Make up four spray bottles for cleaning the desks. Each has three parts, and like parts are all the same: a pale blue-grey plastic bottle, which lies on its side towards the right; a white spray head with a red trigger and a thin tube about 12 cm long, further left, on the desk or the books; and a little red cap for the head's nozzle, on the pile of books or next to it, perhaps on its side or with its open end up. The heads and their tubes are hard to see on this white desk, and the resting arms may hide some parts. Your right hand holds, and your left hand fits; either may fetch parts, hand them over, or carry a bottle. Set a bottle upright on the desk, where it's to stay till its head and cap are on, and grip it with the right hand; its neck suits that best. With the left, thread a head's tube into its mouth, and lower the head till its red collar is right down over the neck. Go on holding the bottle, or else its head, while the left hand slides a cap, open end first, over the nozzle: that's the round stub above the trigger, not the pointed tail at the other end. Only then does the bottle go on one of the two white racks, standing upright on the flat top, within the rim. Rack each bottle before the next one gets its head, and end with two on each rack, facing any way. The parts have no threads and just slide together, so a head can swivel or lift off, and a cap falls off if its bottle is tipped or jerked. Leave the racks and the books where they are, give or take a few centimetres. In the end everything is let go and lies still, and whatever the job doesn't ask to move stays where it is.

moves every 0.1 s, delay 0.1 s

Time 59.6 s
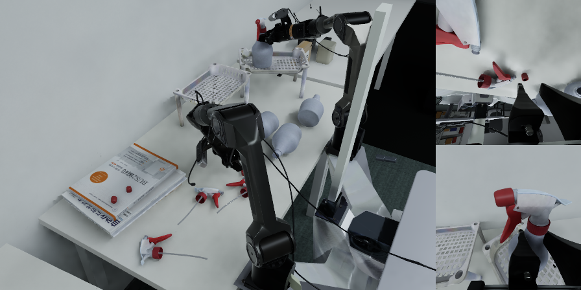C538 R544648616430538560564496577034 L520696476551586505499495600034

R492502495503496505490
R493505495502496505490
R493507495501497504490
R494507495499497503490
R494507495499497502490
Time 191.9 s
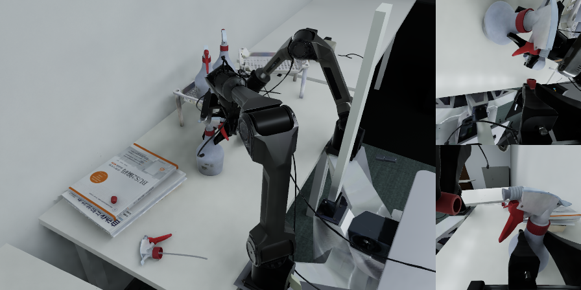C538 R496677484446529421417500556035 L520657479527587541515454587015

L483491506500497495500
L488491505501499497500
L493489503
L496489502
L498488501
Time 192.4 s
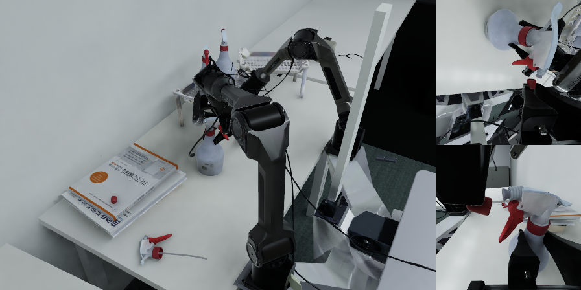C538 R496677484446529421417500556035 L515658481530586541508455589015

L498488501
L498489501
L498488501
L498490501
L499493501
L500495500
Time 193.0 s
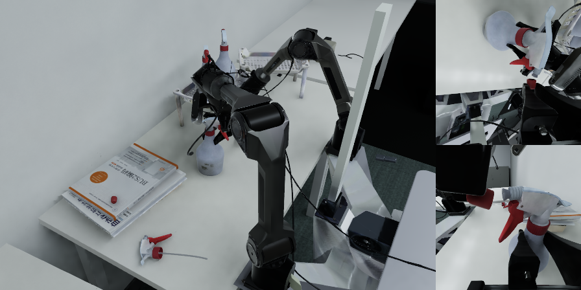C538 R496677484446529421417500556035 L514657481531585542508454588015

L500496500
L500497500
L500498500
hold
hold
